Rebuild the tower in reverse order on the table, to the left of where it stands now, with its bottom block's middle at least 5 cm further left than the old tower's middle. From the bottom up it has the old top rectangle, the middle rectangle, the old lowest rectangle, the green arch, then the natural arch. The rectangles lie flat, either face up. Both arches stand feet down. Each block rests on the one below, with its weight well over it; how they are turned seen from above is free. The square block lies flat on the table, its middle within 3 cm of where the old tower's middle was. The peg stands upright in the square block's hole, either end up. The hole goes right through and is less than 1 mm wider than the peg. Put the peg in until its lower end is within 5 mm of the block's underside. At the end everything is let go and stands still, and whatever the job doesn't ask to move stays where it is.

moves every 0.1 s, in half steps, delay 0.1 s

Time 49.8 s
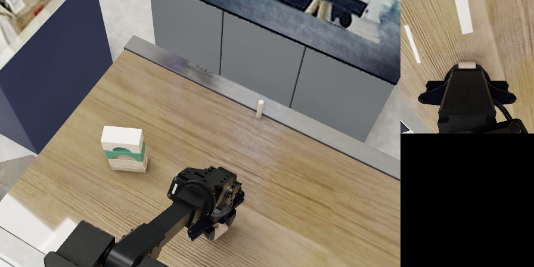C560 R512706325501600502422502437028

R463492561498478502505
R456492570500476500500
R468496545500484500500
R471500538498484502500
R472502540498482502500
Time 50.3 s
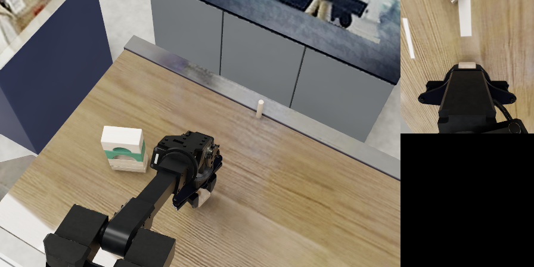C560 R505704338500600502432502427028

R470502544500480500500
R473502534498484500500
R478500526498486500500
R482504521500490500500
R484508517500492502500
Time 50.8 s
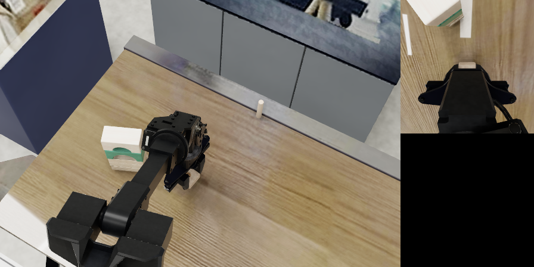C560 R502705345500600502438502421028

R487510515500492500500
R488508517500494500500
R486508517500494500500
R488506517502494500500
R489504513502494500500
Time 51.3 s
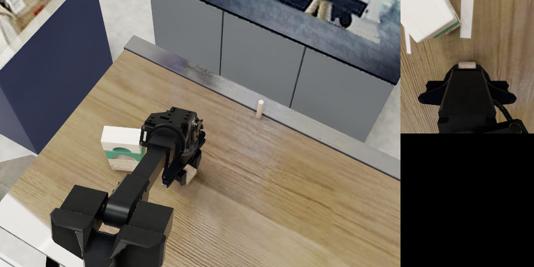C560 R500707348500600502441501419028

R489502509
R491500507
R492498505
R493498505
R493498505
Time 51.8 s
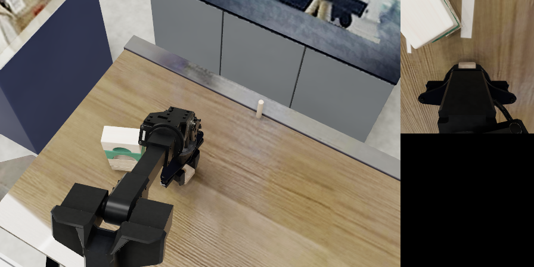C560 R500708348500600501441501419028

R493498505
R498498504
hold
hold
hold
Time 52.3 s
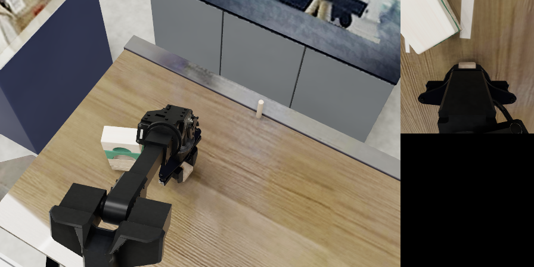C560 R499707349500600502443501418028

R500506498
R500512496498498498500
R501516494
R501516494496498498500
R503514494
R500510496
R500506496
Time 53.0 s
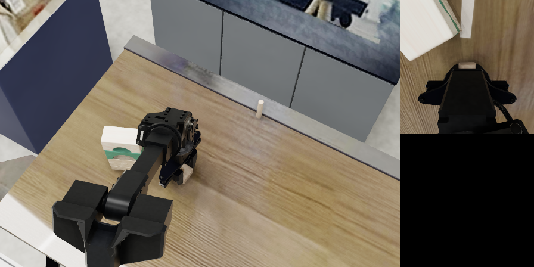C560 R499710349500600501443501418028

hold
hold
hold
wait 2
R500496496498500500521
R498490496498500502521
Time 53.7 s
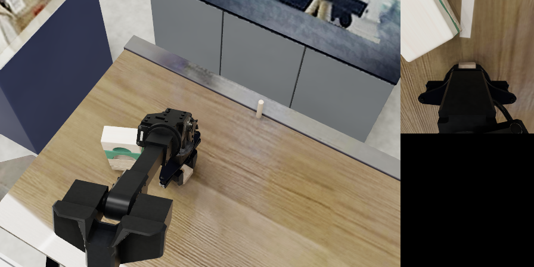C560 R499710349501600501444501417028

R508472503502510502513
R517456510506520503500
R527446516508532503500
R532440525510540503500
R540452528508542505500
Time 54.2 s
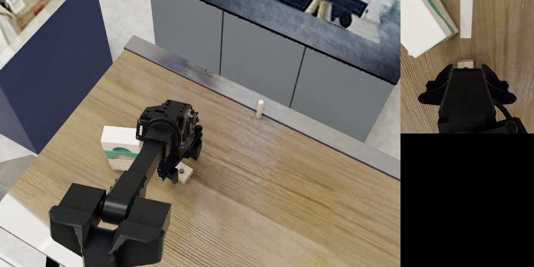C560 R499705351500600502436501423048

R550464530506544505500
R553476535506542505500
R553484535506542505500
R555490533506544505500
R555492533506542505500
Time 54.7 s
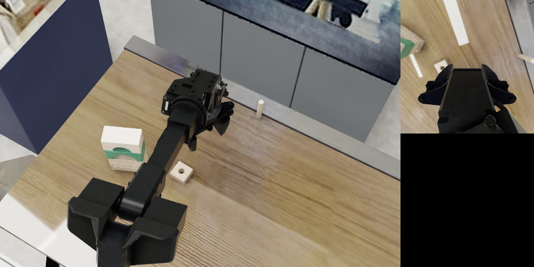C560 R509696360499600509413504450048

R555494533504542504500
R555496533504542504500
R555498533506542505500
R554498531505540507500
R539500517502526504500
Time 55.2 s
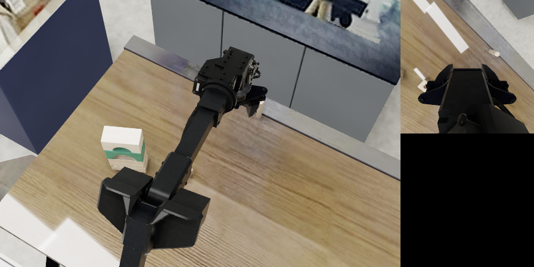C560 R521694370501599515402503483048

R533502513502522502500
R533500515502526504500
R533500515502524504500
R529504511502518502500
R524506506502514502500
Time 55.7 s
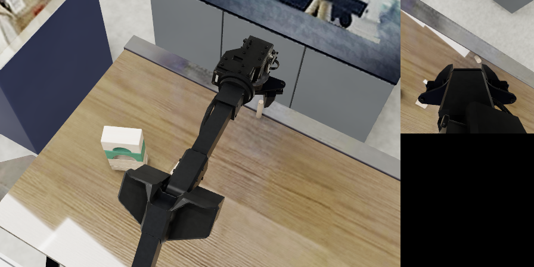C560 R527695375502598517400501501048

R520508504502512502500
R520506502500512502500
R520506504500512502500
R520506504502512502500
R518506502502512502500
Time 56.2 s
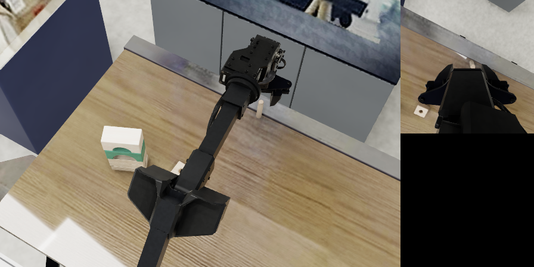C560 R530697378502598519400501509048

R514502499500508502500
R512498497
R508498495
R508498495
R508496495
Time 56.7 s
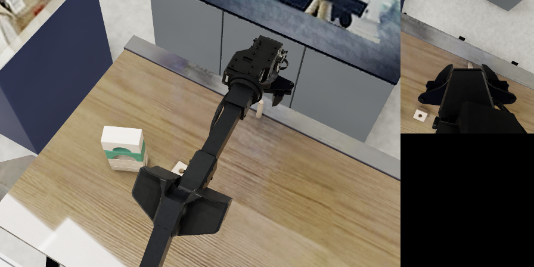C560 R531698378502598519401500511048

R508496495
R506498497
R504496498
hold
hold
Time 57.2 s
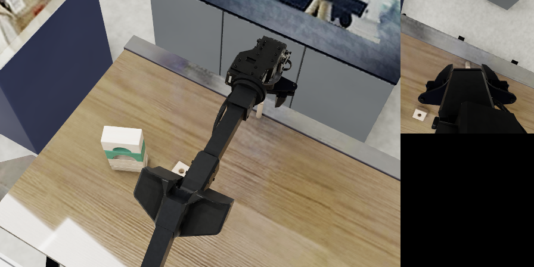C560 R532697378503598519401500513048

hold
R500516500500500500494
R500532502502500498494
R500534500500502500489
R500532498498500500489
R500518500500500500489
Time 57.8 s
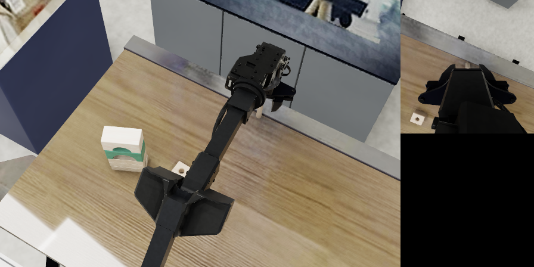C560 R532701378502598518401500514037

R500508500500500500489
R500506500500500500489
R500504500500500498489
R500504500502500498489
R500504502502498500490
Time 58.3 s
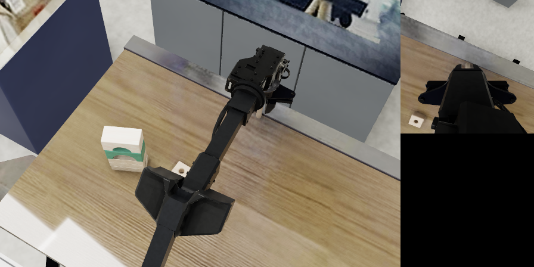C560 R532703377502598518401500514016

R500480502504498498492
R502460504506500497495
R480468496504482496495
R459478490504466496495
R451482482502462498495
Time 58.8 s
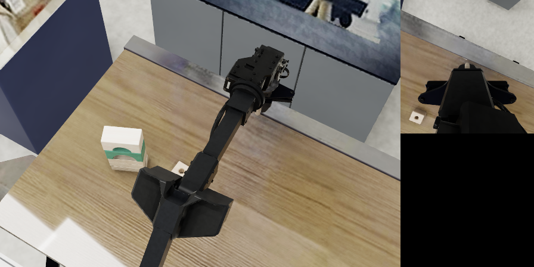C560 R531701376502598519400500509008

R454480474500462498504
R458478472502462498500
R454480474502462498500
R452482474502462498500
R452482474502460498500
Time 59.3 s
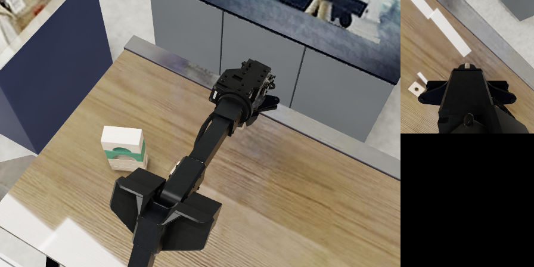C560 R523698367496598518402500479008

R454482474502460498500
R454484472502462498500
R454484474502462498500
R454484472502462498500
R454484472502462498500
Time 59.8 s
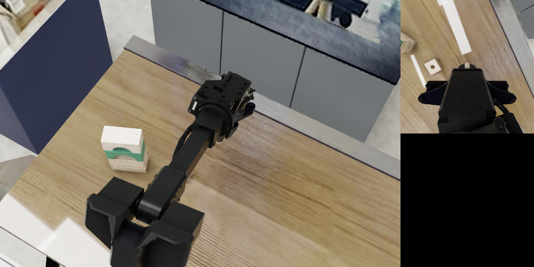C560 R514696359491598515414500449008

R454484472502462498500
R454486472502460500500
R452488472502460500500
R456492472502466498500
R462492477502470498500
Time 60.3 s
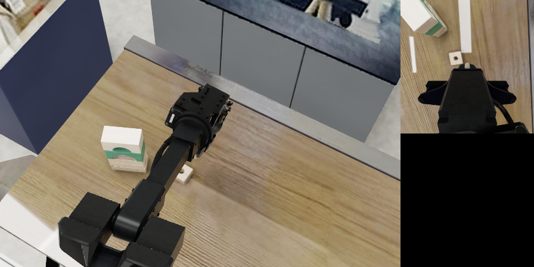C560 R504694351487598511434500425008

R473494486502480498500
R482506496502490500500
R486514501502494500500
R488518501
R488516501
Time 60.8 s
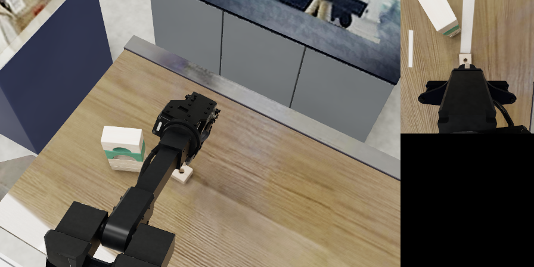C560 R501694349486598512442501419008

R490512501
R492514499
R490518499
R490520499
R492514499
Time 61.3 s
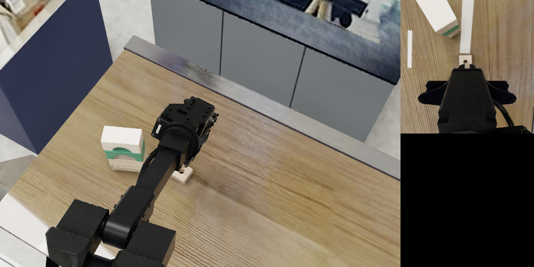C560 R500697349486598512441502419008

R492508501
R492506501
R492506499
R492504499
R492504501
R494502501
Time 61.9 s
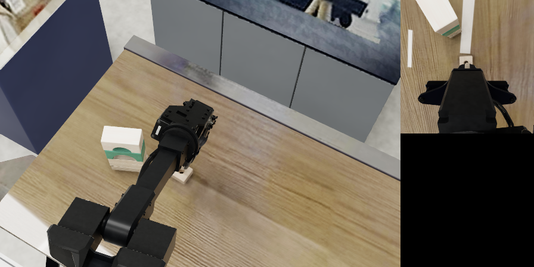C560 R500698349486598512442501418008

R496502500
hold
hold
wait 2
R500504498
R499510494502502498500
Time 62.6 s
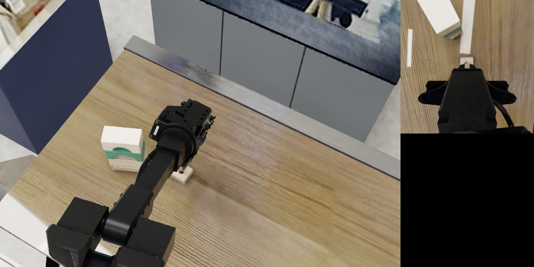C560 R499698349486598512443502418008

R501508494
R500504496
R500502500
R500502502
R500506500
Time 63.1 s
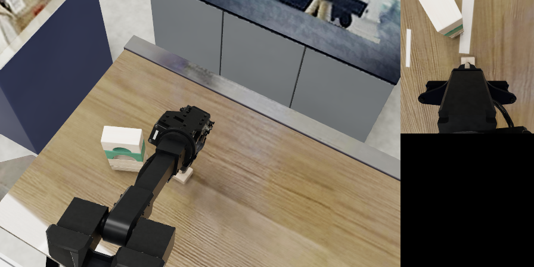C560 R499700348487598512443503418008

R500510498498500502500
R500514498
R500516498498502500500
R502514500
R502508500
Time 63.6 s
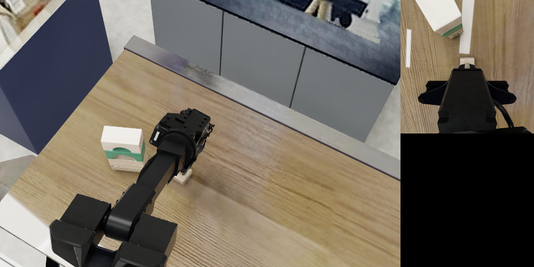C560 R499703349486598512443502418008

hold
hold
hold
R498496498500500500533
R496492496498498502533
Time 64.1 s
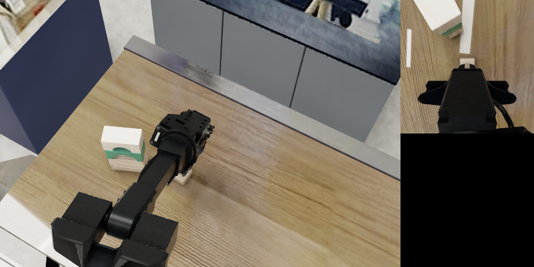C560 R499703349486598512443502418013

R500474500500500500522
R506454505502502496500
R516430499500504496500
R524410498502506498500
R538404497504504498500
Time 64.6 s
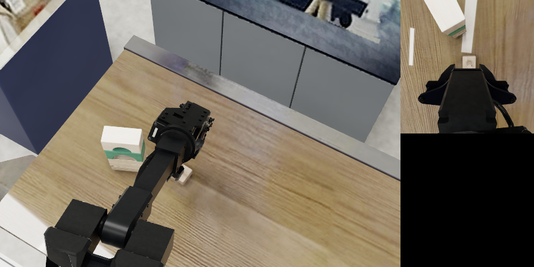C560 R499696348486598510444500417040

R547406492504500496500
R537444493
R522474496504504496500
R510492495
R508492497
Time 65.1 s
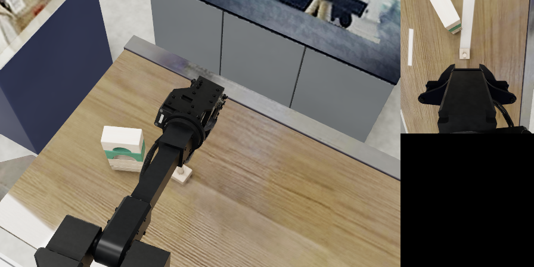C560 R503683348486598512443502418040

R508492497
R510492497
R506494497
R504496498
hold
hold
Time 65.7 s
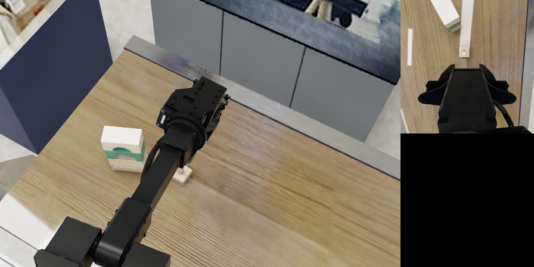C560 R504682347487598512443502418040

hold
hold
hold
hold
hold
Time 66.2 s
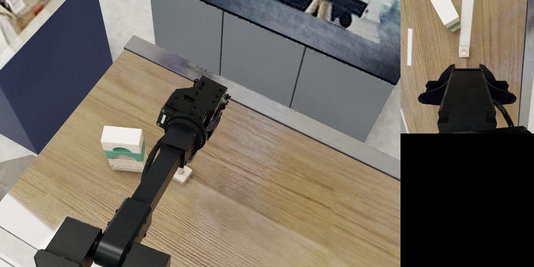C560 R504682347487598512443503418040

hold
hold
hold
hold
hold
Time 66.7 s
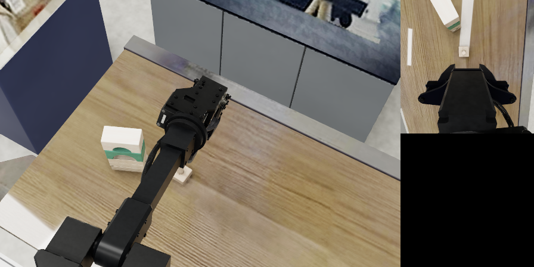C560 R504682347487598512443503418040

done
